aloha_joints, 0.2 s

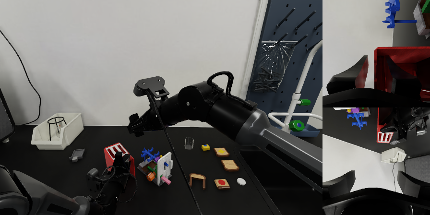R joints 40 105 -110 0 46 0, 397 29 316, 65 51 -56, -63 77 -3, 85. L joints -34 119 -49 -31 -64 -79, 462 115 115, 100 -5 -2, -2 0 -100, 25. Camera -1 -16 531, 92 0 -39, 0 -100 0
[-0.595, 2.083, -0.852, -0.535, -1.123, -1.373, 0.30, 0.702, 1.834, -1.916, 0.003, 0.807, 0.001, 0.99]

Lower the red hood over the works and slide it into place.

[-0.607, 2.059, -0.819, -0.545, -1.142, -1.370, 0.30, 0.708, 1.849, -1.923, 0.000, 0.799, 0.004, 1.00]
